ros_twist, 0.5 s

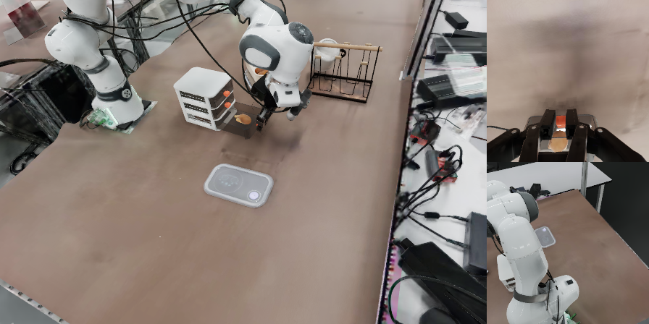R 563 72 32, -36 3 -93, -11 -99 1, 15. Camera 885 -609 708, -35 56 -75, 91 41 -12

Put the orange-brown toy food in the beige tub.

twist: {linear: {x: -0.007, y: -0.001, z: 0.092}, angular: {x: -0.01, y: -0.01, z: -0.01}}
gripper: {position: 0.043}
